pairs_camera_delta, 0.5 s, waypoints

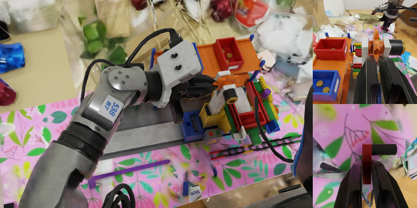R 463 66 806, 10 28 95, 81 53 -24, 10. L 91 -32 606, 90 -4 44, 25 88 -41, 6. Camera 715, 10 -45 -89

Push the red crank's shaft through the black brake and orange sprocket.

R: position x=+3 y=-10 z=-20 rotation rx=+0.0 ry=-0.1 rz=+0.1 grip=-10 | L: position x=+0 y=+0 z=+0 rotation rx=+0.0 ry=+0.1 rz=+0.0 grip=-6
